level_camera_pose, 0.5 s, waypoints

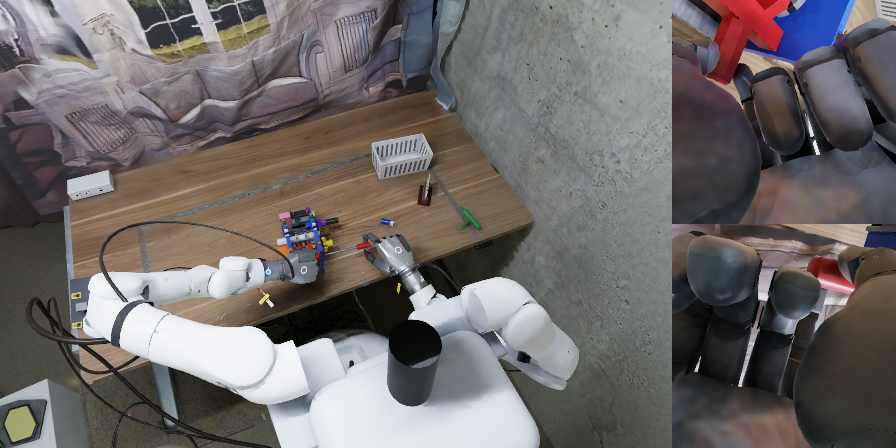R 91 1169 695, -54 62 57, -4 66 -75, 12, tips -44 -155 228, -44 -177 229, -8 -128 156, 13 -124 144, 20 -139 139. L -78 1163 613, 0 76 65, 96 -19 23, 14, tips -49 159 222, -49 182 223, -16 144 139, 0 148 130, 17 150 127. Camera 1238, 0 83 55, 100 0 0
R523792424446562557496566425012t500500500i500500500m500500500r500500500l500500500 L481791403500576565596481523014t500500500i500500500m500500500r500500500l500500500

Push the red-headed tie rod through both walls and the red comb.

R520792423446562557496566425000t500501500 L481791403500576565595481523000
